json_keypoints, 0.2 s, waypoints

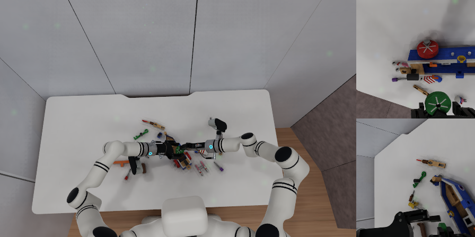R 369 -7 129, 11 78 -61, 0 -62 -79, 8. L 361 13 132, 11 -78 -61, 92 32 -24, 52. Camera 68 22 1350, 34 -1 -94, -3 -100 0
{"right": {"points": [356.4, -100.7, 202.6, 369.2, 1.8, 140.0, 369.2, -15.2, 118.2]}, "left": {"points": [347.9, 106.5, 205.0, 393.8, 23.8, 122.9, 328.2, 1.2, 140.3]}}

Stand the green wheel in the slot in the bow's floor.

{"right": {"points": [356.5, -101.0, 202.6, 369.2, -0.8, 137.1, 369.3, -13.1, 121.3]}, "left": {"points": [345.7, 119.7, 214.8, 391.2, 36.8, 132.9, 326.7, 14.2, 150.3]}}
